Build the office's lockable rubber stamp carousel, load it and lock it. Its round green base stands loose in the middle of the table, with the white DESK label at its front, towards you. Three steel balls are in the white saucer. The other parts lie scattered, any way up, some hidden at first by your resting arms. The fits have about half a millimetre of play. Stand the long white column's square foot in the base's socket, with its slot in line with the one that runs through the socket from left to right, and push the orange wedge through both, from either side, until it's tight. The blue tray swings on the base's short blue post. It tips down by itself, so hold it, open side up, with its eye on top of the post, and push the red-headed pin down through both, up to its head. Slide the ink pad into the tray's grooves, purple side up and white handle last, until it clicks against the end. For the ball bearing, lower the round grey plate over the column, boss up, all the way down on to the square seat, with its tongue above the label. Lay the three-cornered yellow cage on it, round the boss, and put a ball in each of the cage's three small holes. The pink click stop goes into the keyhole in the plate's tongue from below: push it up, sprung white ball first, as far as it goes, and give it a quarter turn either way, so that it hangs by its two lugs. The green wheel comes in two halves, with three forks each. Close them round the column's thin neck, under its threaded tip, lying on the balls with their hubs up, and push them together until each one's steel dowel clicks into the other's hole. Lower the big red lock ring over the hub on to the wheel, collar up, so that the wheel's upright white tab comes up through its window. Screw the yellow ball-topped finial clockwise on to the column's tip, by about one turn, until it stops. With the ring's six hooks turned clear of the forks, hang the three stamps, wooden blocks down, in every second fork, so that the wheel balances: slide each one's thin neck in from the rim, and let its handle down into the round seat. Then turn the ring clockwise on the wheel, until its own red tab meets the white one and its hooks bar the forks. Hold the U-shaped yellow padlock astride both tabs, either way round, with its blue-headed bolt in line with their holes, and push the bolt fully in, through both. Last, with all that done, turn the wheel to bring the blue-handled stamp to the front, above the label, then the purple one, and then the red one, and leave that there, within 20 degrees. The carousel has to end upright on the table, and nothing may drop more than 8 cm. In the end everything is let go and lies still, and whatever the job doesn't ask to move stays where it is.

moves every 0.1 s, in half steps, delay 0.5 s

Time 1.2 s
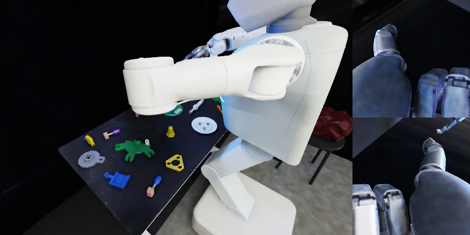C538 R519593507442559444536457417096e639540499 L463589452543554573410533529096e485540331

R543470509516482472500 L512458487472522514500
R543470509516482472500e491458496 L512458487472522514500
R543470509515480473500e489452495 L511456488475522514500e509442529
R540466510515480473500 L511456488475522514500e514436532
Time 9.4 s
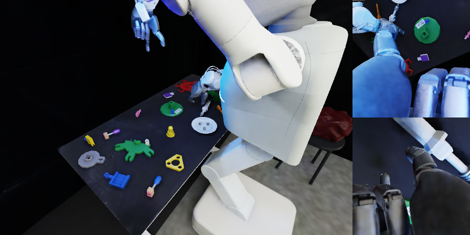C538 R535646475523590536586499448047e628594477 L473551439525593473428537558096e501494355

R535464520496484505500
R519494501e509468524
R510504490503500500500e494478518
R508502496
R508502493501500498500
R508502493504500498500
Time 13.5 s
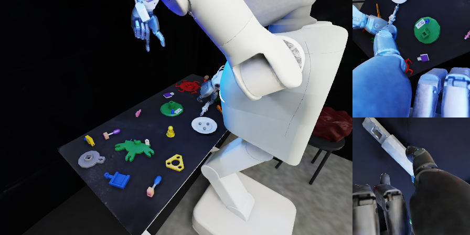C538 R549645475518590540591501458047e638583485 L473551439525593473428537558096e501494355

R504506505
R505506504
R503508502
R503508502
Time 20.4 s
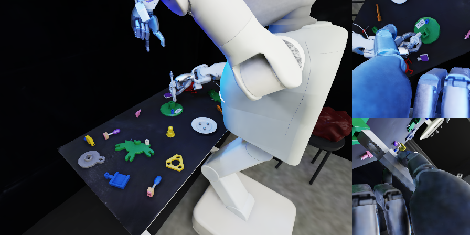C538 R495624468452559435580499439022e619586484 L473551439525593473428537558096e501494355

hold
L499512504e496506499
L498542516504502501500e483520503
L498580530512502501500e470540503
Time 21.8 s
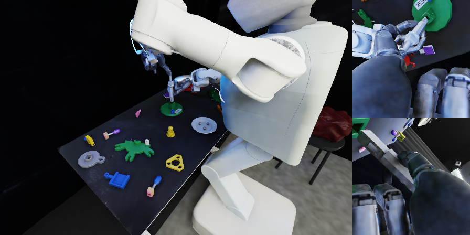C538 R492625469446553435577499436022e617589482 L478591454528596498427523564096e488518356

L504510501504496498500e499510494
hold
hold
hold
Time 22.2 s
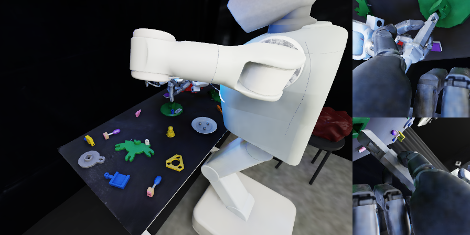C538 R492625469446553435577499436022e617589482 L486608459532593519422515560096e484535353

hold
R500502500499500502490
R500506500498498503490
R499508502
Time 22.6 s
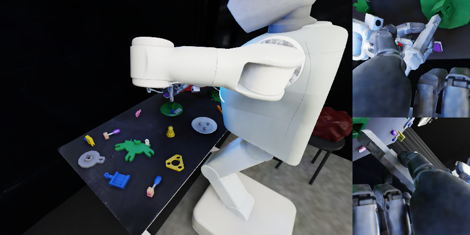C538 R492625469446553435577499436022e617589482 L487611459533592522420514559096e483538352

R499508502499500504490
R500506503
R502506501
R500506500
R500506500
R500508500
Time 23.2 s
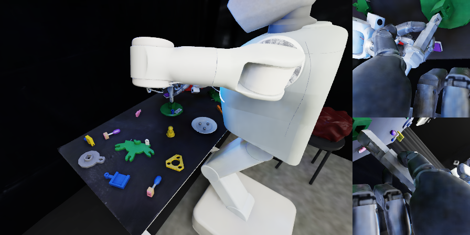C538 R492626469446552434577500437022e616589481 L487611459533592522420514558096e483538352

R500508500
R500508500
R500506500
R500506500
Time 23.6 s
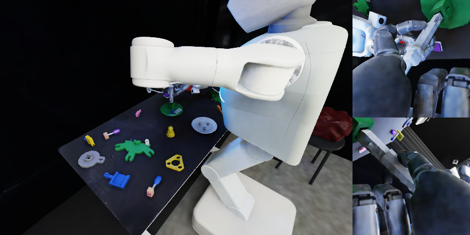C538 R492627469445551434577500437022e616590481 L487611459533592522420514558096e483538352

R500508500
R500508500
R500508500
R500508500
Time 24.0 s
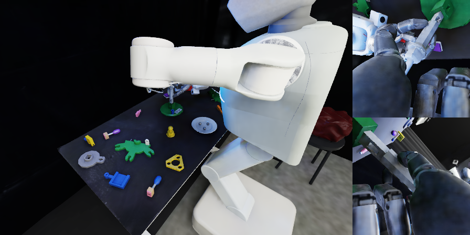C538 R492628469445551434577500437022e615590480 L487611459533592522420514558096e483538352

R500506500
R500506500
R500506500
R500508500
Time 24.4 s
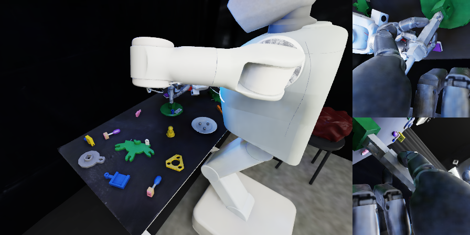C538 R492629469445551434577500437022e615590480 L487611459533592522420514558096e483538352

R500508500
R500508500
R500506500
R500506500
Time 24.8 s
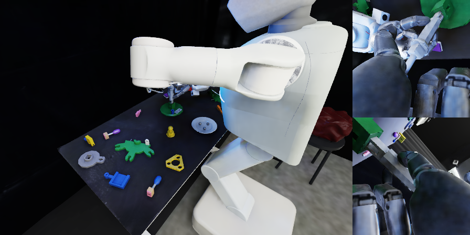C538 R492631469445551434577500437022e615591480 L487611459533592522420514558096e483538352

R500508500
R500508500
R500508500
R500508500
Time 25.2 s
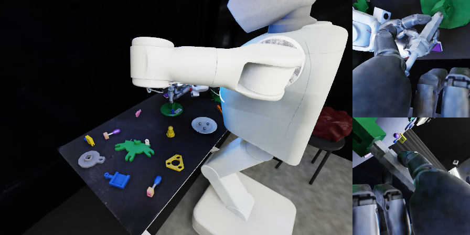C538 R492632469445551434577500437022e614591479 L487611459533592522420514558096e483538352

R500506500
R500506500
R500508500
R500508500
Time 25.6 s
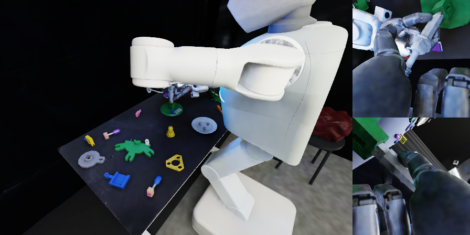C538 R492633469445551434577500437022e614591479 L487611459533592522420514558096e483538352

R502508501
R502506501
R500506500
R500508500
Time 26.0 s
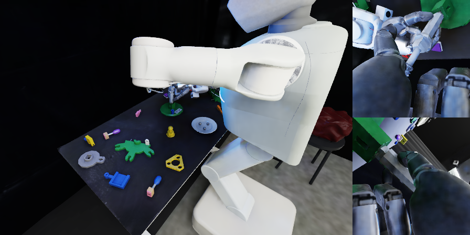C538 R492635469445551434577500437022e613592478 L487611459533592522420514558096e483538352

R500506500
hold
hold
hold
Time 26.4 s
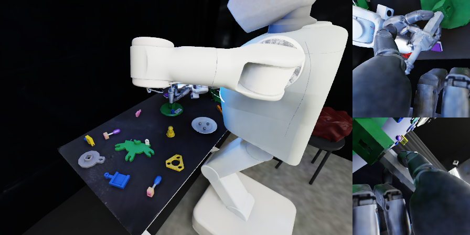C538 R492636469445551433577500437022e613592478 L487611459533592522420514558096e483538352

R500502500500500500507
hold
hold
hold
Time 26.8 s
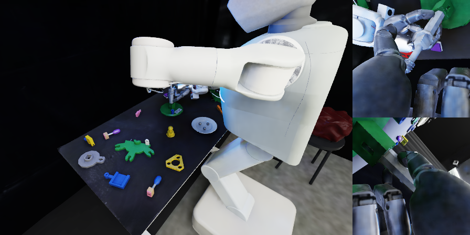C538 R492636469445551433577501437022e613592478 L487611459533592522420514558096e483538352

hold
R502502501500500500514
R502502501500500500513
R501502498500500500506
hold
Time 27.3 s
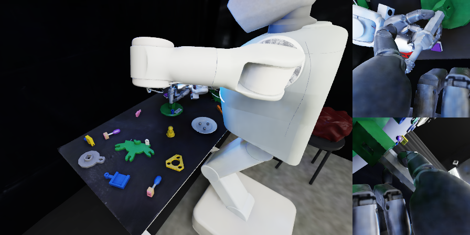C538 R492636469445551433577501437022e612592478 L487611459533592522420514558096e483538352

hold
hold
R507500510500500500505
R516500519500500500505
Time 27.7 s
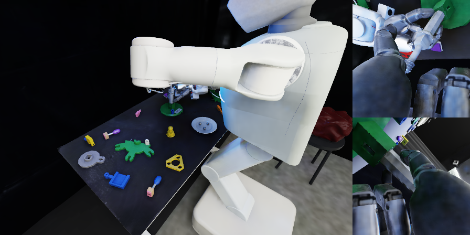C538 R492637469445551433577500437028e613592478 L487611459533592522420514558096e483538352

R516500519
R518498516
R521496515500498500500
R521496515
R518496513501498498500
R545478503510488497500
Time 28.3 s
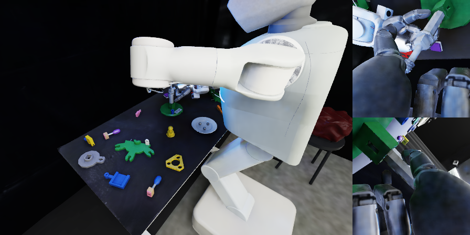C538 R494637472445551434577501437033e614592478 L487611459533592522420514558096e483538352

R574456494517480497500
R550474499511488498500
R513498502
R501502498
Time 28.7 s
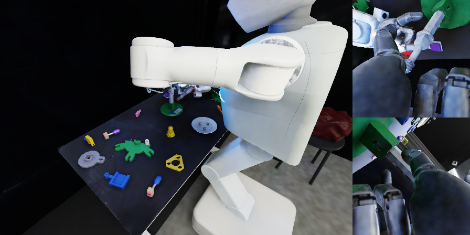C538 R498636475446551433578501437033e618590480 L487611459533592522420514558096e483538352

hold
hold
hold
R501500498e500498503
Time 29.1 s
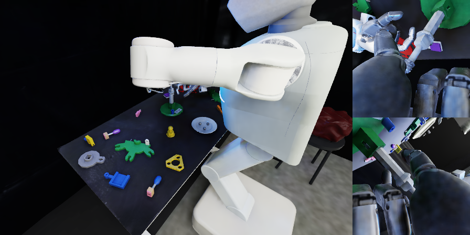C538 R508631475452557433583505445033e626586485 L487611459533592522420514558096e483538352

R503498490506494499500e500490507
R505494484514488501500e497482515
R511496475520482500500e497472520
R518498471526478499500e497464525
R526502472528474498500e499456529
R538508476531470498500e499450529
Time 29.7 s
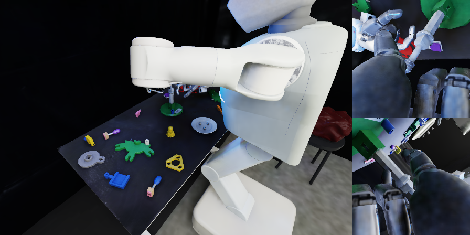C538 R508631474454558433584505446033e626585485 L487611459533592522420514558096e483538352

R550512479532470496500e503444530
R562518486534470495500e509440529
R572522493532470494500e512440524
R582522500529470491500e517440520
